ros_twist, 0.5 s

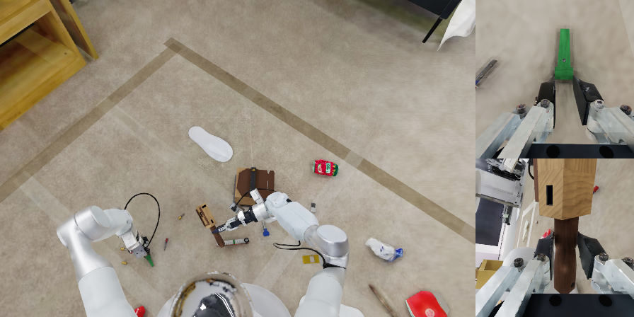R 380 39 174, -31 90 -32, 44 -16 -88, 24. L 307 354 12, -28 -19 -94, -54 84 -1, 19. Camera 80 -30 1531, 43 -2 -90, -1 -100 2

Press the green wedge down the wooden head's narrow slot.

right_twist: {linear: {x: 0.000, y: 0.000, z: 0.000}, angular: {x: 0.00, y: 0.00, z: 0.00}}
right_gripper: {position: 0.000}
left_twist: {linear: {x: 0.015, y: -0.058, z: 0.131}, angular: {x: 0.01, y: -0.22, z: -0.25}}
left_gripper: {position: 0.000}
